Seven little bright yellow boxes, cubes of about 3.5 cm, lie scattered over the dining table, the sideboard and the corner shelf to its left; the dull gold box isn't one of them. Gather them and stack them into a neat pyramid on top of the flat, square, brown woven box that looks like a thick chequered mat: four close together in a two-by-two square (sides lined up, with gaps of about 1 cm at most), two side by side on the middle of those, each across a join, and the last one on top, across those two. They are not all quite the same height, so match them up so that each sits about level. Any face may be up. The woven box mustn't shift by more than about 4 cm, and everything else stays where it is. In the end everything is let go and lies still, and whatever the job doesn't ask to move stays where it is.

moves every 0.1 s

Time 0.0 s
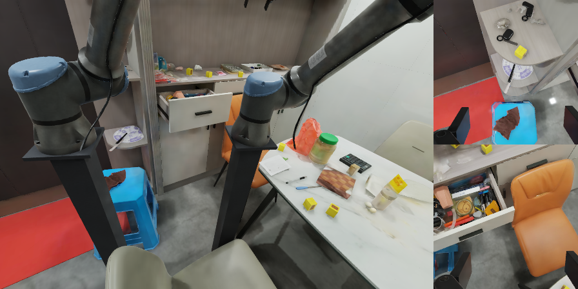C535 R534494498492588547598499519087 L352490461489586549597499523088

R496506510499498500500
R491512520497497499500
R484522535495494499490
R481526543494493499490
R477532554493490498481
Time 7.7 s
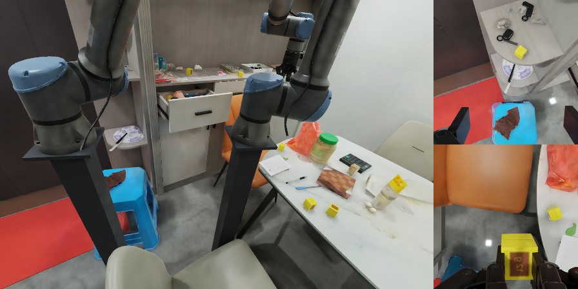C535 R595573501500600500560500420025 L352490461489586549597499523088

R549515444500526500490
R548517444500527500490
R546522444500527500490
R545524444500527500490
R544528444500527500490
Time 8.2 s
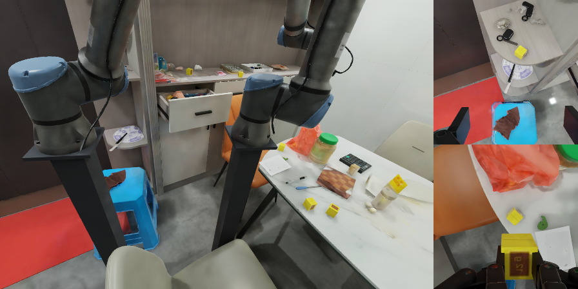C535 R616582475500600500521500402025 L352490461489586549597499523088

R543530444500527500490
R541532444500527501490
R540534444500526501490
R539534444500526500490
R539535444499527500490
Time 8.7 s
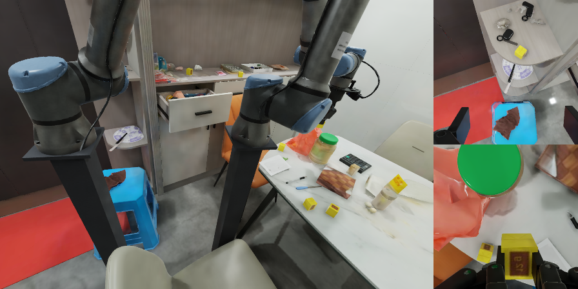C535 R634597450500600500480500402025 L352490461489586549597499523088

R539535444499527500490
R539536445500527501490
R539537446500526500490
R539539447500527500490
R534540454500521500490
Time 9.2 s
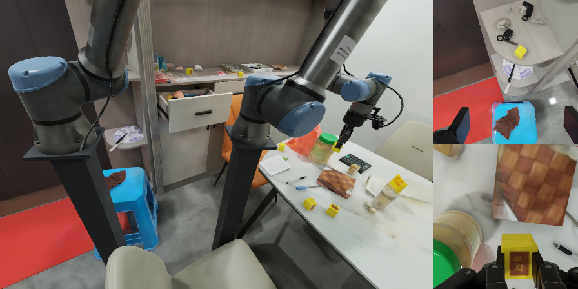C535 R651614425500600500442500419025 L352490461489586549597499523088

R529539460500516500490
R518534474500507500490
R511530484500503500490
R504518494
R502508497
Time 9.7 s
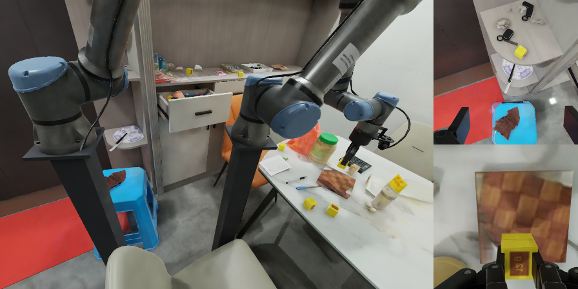C535 R658626415500600500434500425025 L352490461489586549597499523088

R501500500
hold
R505506498
R509512495
R514522491
R516526489
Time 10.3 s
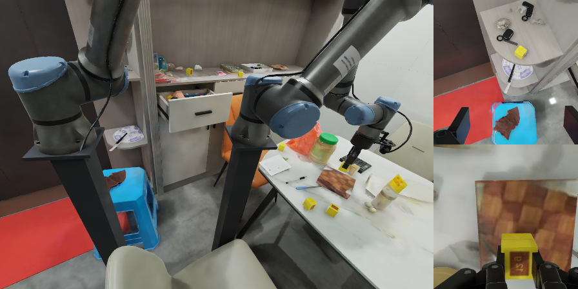C535 R661631413500600500434500425025 L352490461489586549597499523088

R515527490
R512524492
R506519495
R503516497
R501510499
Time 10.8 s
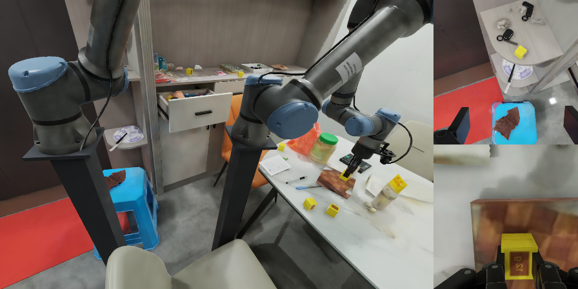C535 R665640410500600500434500425025 L352490461489586549597499523088

R501507500
R500503500500500500517
R500502500500500500517
R500501500500500500517
R500501500500500500510
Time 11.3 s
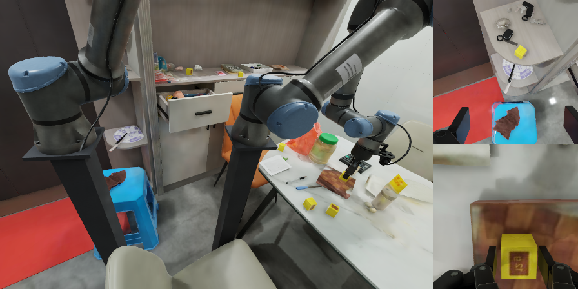C535 R665641410501600500434500425042 L352490461489586549597499523088

hold
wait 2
R500488500
R500476500
R500456501500498500500
R500447501500496500500
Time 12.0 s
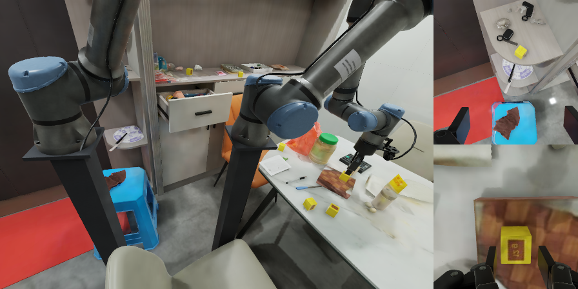C535 R665632410500600500435500424042 L352490461489586549597499523088

R495441507499485499508
R490443512499475498508
R480452524498467497514
R473460531499467496506
R465476540499467496510
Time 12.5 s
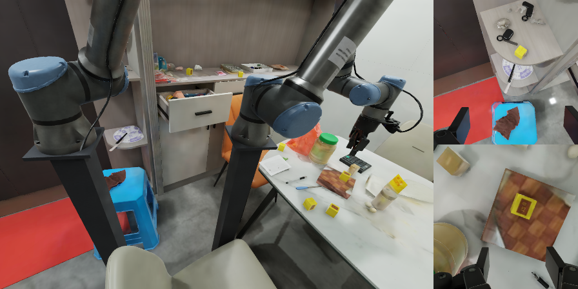C535 R657611419504600499470500405056 L352490461489586549597499523088

R464484542500467496500
R462496545500467497500
R462500544500467497500
R462507544500467497500
R462509544501467496500
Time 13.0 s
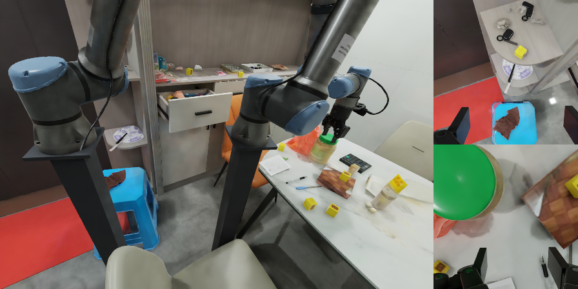C535 R640610439509600502522500402060 L352490461489586549597499523088

R462512544501467497500
R461514543501467497500
R462515543501467498500
R462516543502467497500
R462518543502467498500
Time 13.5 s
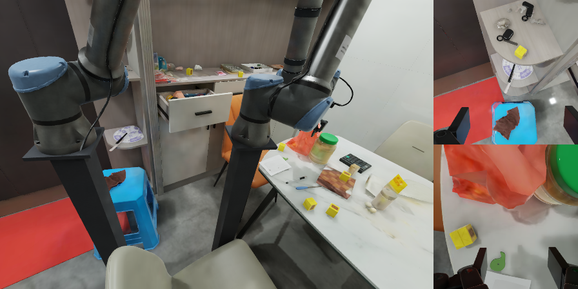C535 R623616459511599510568500426060 L352490461489586549597499523087

R462519543502467498500
R465522539502474499500
R468523535502480499500
R477525523501491500500
R485525516500496500500
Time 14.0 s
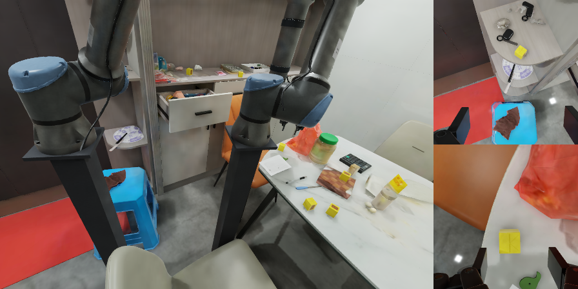C535 R610626474508598515588500452060 L352490461489586549597499523087

R494517506
R498507503
hold
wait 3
R500510498
R499520496
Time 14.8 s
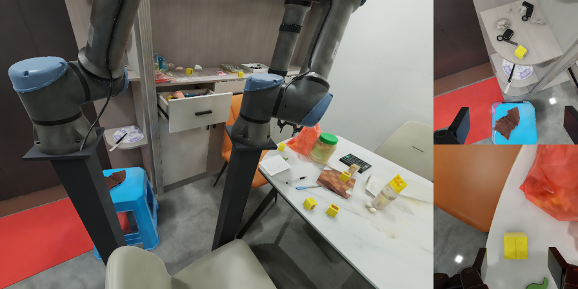C535 R609631475508598515588500452060 L352490461489586549597499523087

R499536494500499500500
R499543495
R499542496
R499535498
R499522500500499500486
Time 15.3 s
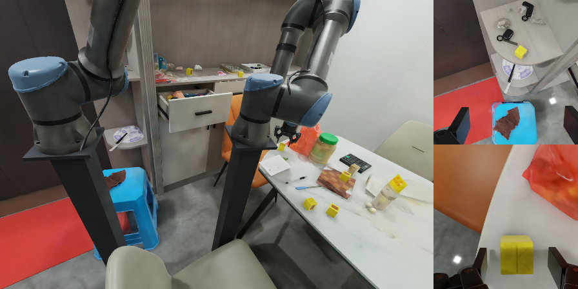C535 R609647474508598515588500453060 L352490461489586549597499523087

R499515500500499500486
R499507500500499500460
R500504500500500500460
R500501500500500500460
R499501500500500500471
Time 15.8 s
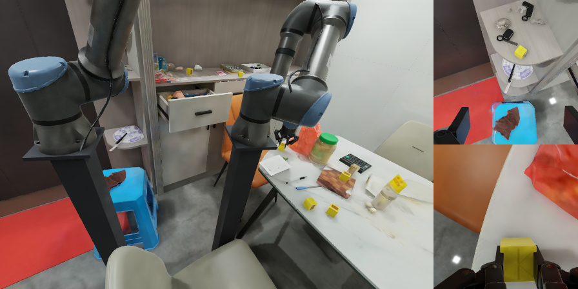C535 R609650474509598515588500453027 L352490461489586549597499523087

R499501500500500500473
R499501500500500500473
R500501499500500501473
hold
R499488499
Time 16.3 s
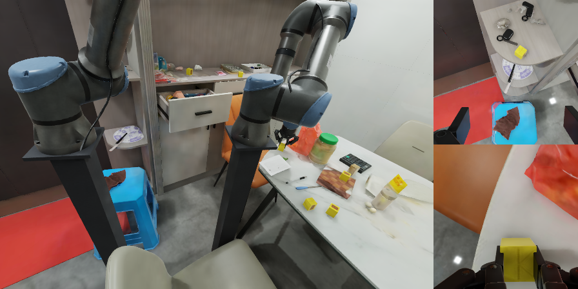C535 R608650474508598516588500453027 L352490461489586549597499523087

R499475499
R505457493
R511450486
R524452466500503500490
R533460453500506500490
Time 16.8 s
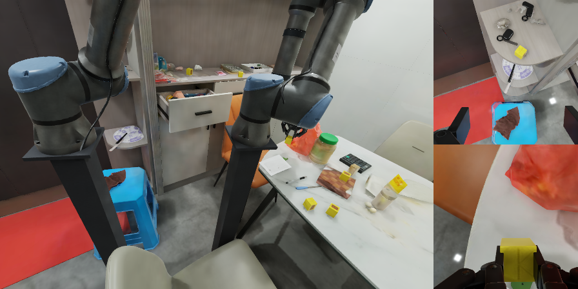C535 R614632466508599515587500451027 L352490461489586549597499523087

R541473440500507500490
R542480439500507500490
R543488437500506500490
R544490437500507499490
R544493437501506499490
